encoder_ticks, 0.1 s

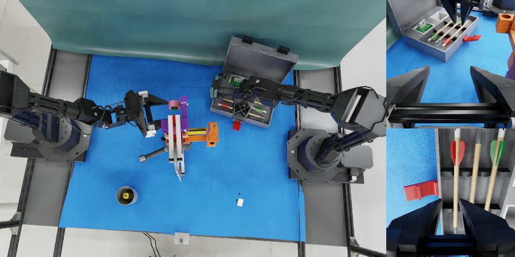R joints -27 3 31 1 55 -15, 147 -181 83, -1 -1 -100, 97 -22 -1, 21. L joints 8 -4 60 -14 -42 7, 90 76 157, 30 -92 -27, -95 -31 1, 52. Camera -195 -21 1047, 25 1 -97, 8 -100 1
1737,2083,2397,2064,2672,1873,21,2140,2008,2732,1887,1572,2133,52

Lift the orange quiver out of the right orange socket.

1767,2030,2366,2078,2728,1860,22,2100,1965,2756,1841,1563,2163,52
